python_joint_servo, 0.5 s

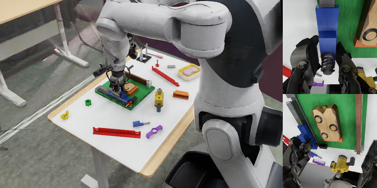R joints -5 -71 -13 -55 44 38 48, 509 -70 146, 0 33 -94, -26 -91 -32, 110. L joints -4 -88 50 -63 -66 31 -30, 429 82 64, 1 1 -100, -3 -100 -1, 24. Camera -219 846 883, 43 -64 -64, -83 -56 0
right.servo_j([-0.079, -1.244, -0.230, -0.954, 0.770, 0.658, 0.841])
right.gripper.move(0.110)
left.servo_j([-0.071, -1.534, 0.880, -1.101, -1.144, 0.537, -0.523])
left.gripper.move(0.024)

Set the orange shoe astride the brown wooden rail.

left.servo_j([-0.068, -1.529, 0.876, -1.102, -1.145, 0.534, -0.518])
left.gripper.move(0.048)
